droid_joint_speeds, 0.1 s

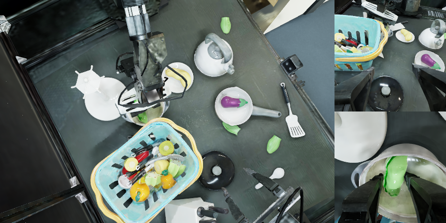R joints -19 15 22 -17 51 177, 164 -117 29, 22 -3 -97, -97 8 -23, 32. L joints 9 -43 74 -4 -12 -2, 54 175 173, 16 -93 -34, -97 -21 12, 59. Camera 162 39 759, -9 -15 -99, -86 50 0

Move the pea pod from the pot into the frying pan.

[0.03, -0.27, -0.12, 0.14, 0.36, -0.21, 1.00, 0.00, 0.00, 0.00, 0.00, 0.00, 0.00, 0.00]
